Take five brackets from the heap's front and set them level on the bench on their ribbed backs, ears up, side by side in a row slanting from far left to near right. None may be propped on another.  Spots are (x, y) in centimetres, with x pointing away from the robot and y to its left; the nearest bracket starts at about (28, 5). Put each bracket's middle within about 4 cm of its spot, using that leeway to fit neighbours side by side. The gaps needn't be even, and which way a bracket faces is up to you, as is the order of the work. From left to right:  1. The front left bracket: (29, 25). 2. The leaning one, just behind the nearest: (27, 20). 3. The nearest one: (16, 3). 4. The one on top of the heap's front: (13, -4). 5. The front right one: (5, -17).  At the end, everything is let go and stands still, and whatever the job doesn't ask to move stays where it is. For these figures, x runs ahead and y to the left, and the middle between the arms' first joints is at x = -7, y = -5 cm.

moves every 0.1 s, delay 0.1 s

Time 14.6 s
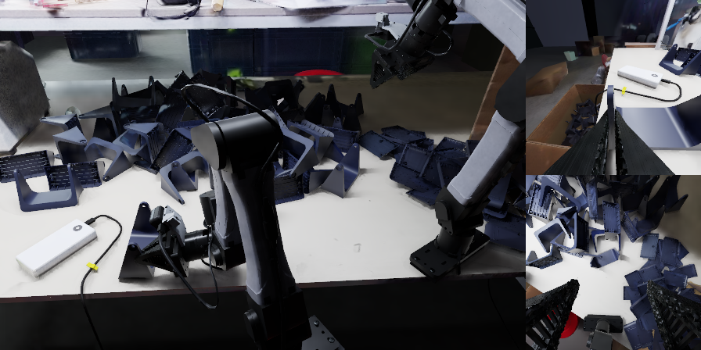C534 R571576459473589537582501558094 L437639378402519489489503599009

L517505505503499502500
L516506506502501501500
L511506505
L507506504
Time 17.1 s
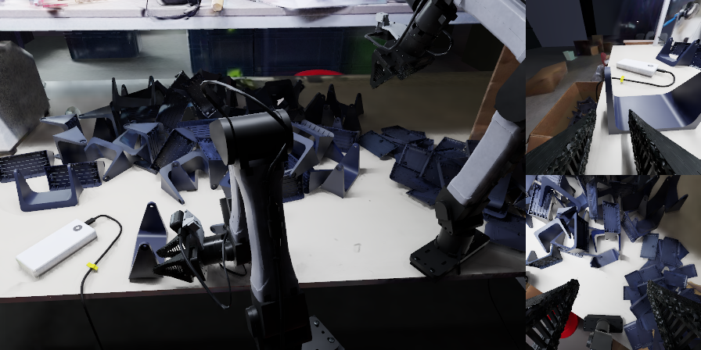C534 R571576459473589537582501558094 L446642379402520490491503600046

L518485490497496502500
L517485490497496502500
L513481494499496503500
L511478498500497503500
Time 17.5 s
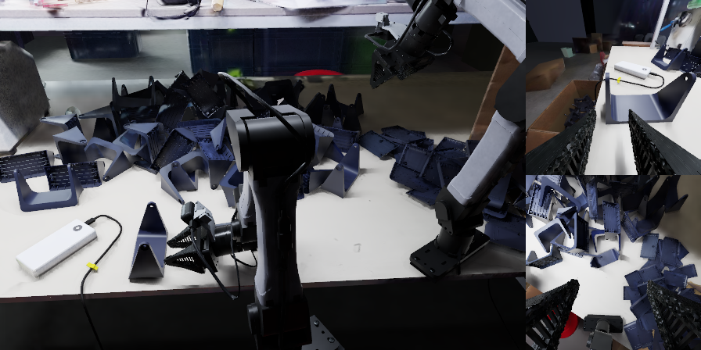C534 R571576459473589537582501558094 L452637381403521492491498600046

L508469501506498502500
L506462502511500500500
L508467518509505493500
L511478536506510485500
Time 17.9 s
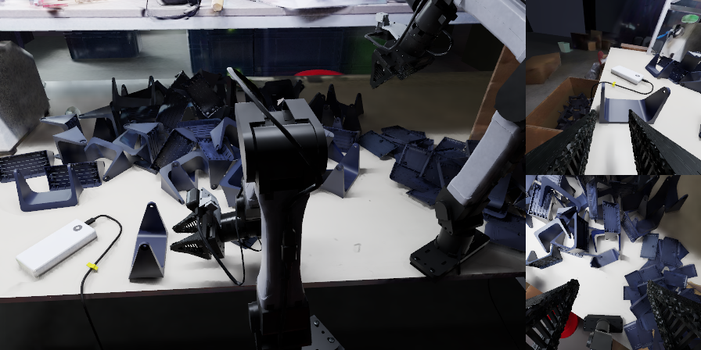C534 R571576459473589537582501558094 L455627385403523496492484598046

L519495557498516477482
L527507566492521472482
L537513569488524470491
L544520567483527470500
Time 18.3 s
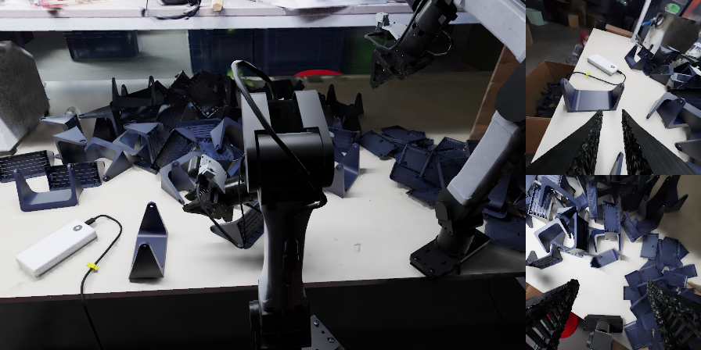C534 R571576459473589537582501558094 L461622408411544516506476597028

L551519562482528471500
L554514558484528473500
L549507548487524478500
L542504539489520483500
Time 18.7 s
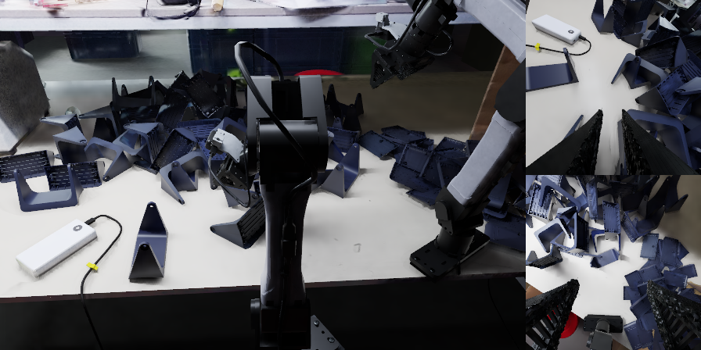C534 R571576459473589537582501558094 L477622431433566535527477594028

L526507519490513490500
L514510505490508495500
L505512496491505498500
L502510496492503500500
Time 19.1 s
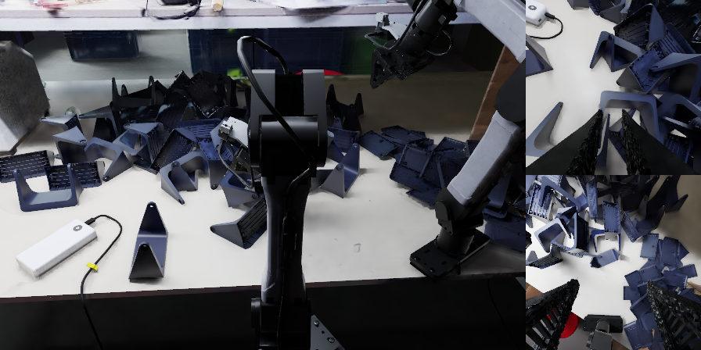C534 R571576459473589537582501558094 L483622436443572539533478592028

L500507498494502500500
L500507498494502501500
L500505499495502501500
L499502500497501501500
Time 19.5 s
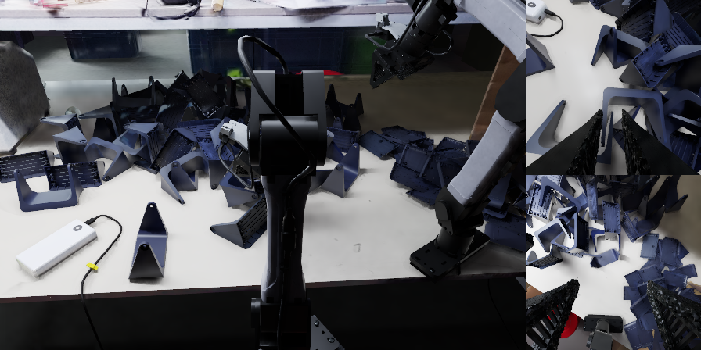C534 R571576459473589537582501558094 L483624435444575536535483592028

hold
hold
hold
hold
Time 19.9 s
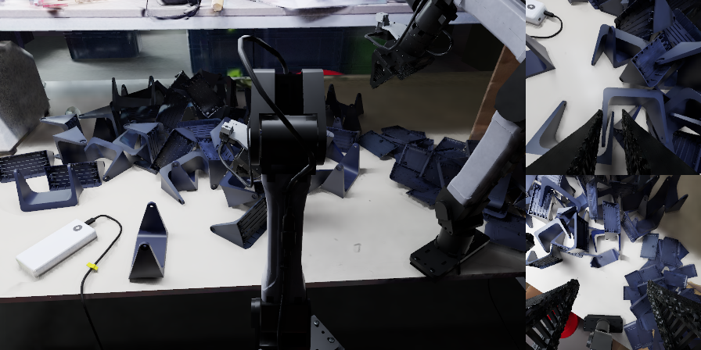C534 R571576459473589537582501558094 L483624436444575536536483592028

hold
L499506499499499500500
L499512498497499500500
L499520498495499500500
L500524497493500500500
L501524497493500500500
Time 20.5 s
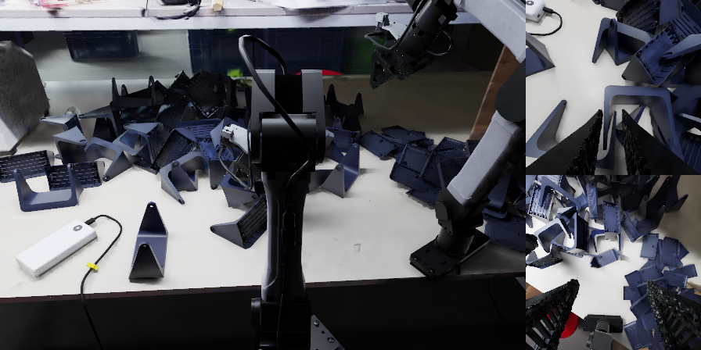C534 R571576459473589537582501558094 L483629435444576532536488593028

L502522497494500500500
L503520497495500500500
L504520497495501500500
L504518497495501500500
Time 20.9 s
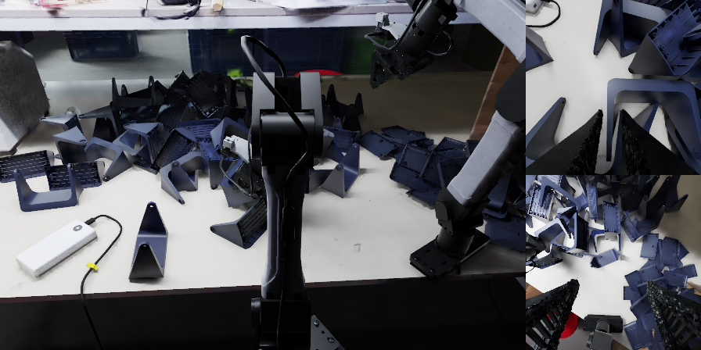C534 R571576459473589537582501558094 L484636434444578526536495593028

L504517497495501500500
L503511498497501500500
L503506499
L502502499
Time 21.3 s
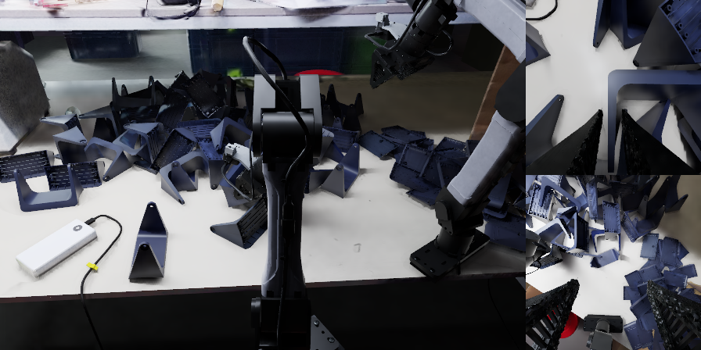C534 R571576459473589537582501558094 L484640434444579523537499593028

L502501499
L502501499
L502501499
L502501499500500500472
L501501499500500500472
L500501499500500500491
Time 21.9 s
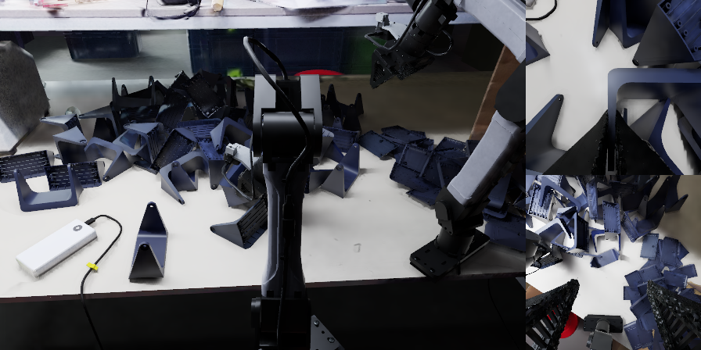C534 R571576459473589537582501558094 L484640434444579524537499593009

L501501499500500500492
L501501499500500500492
L500501499500500500492
L501494500502500500492
L501488501504500500492
L500481502505500499492
L500475503507500499492
L501475503507500499492
L500476503507499500492
L499481502506499500492
